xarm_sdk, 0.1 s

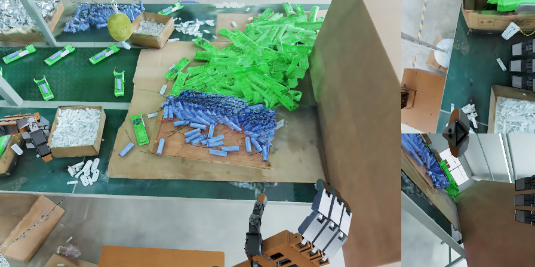R 327 -425 158, 94 3 -34, -3 100 0, 114, tips -129 -30 147, -226 -162 111, -204 -195 108, -176 -221 96. L 488 396 87, -67 -25 -70, 27 80 -54, 114, tips -133 41 141, -208 171 111, -181 200 109, -152 224 99. Camera 65 -226 884, 56 5 -83, 5 -100 -3
right.set_servo_cartesian([326.6, -424.6, 157.6, 179.4, 70.1, -178.8])
right.set_gripper_position(850)
right.move_thumb(-129.1, -30.1, 147.2)
right.move_index(-226.4, -162.4, 111.1)
right.move_middle(-203.8, -194.9, 107.7)
right.move_ring(-175.6, -220.6, 95.6)
left.set_servo_cartesian([488.3, 395.5, 87.0, -142.1, -27.9, 141.2])
left.set_gripper_position(803)
left.move_thumb(-132.9, 41.0, 141.3)
left.move_index(-208.1, 171.0, 110.5)
left.move_middle(-181.2, 199.6, 109.1)
left.move_ring(-152.5, 224.4, 98.5)

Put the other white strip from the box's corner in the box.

right.set_servo_cartesian([325.5, -426.5, 156.9, 179.4, 70.1, -178.8])
right.move_thumb(-129.1, -29.7, 147.4)
right.move_middle(-203.6, -194.8, 107.9)
right.move_ring(-175.0, -220.2, 96.1)
left.set_servo_cartesian([488.5, 395.5, 86.8, -142.1, -27.9, 141.3])
left.set_gripper_position(800)
left.move_thumb(-133.0, 41.0, 141.3)
left.move_index(-207.8, 170.8, 110.7)
left.move_ring(-152.6, 224.6, 98.4)
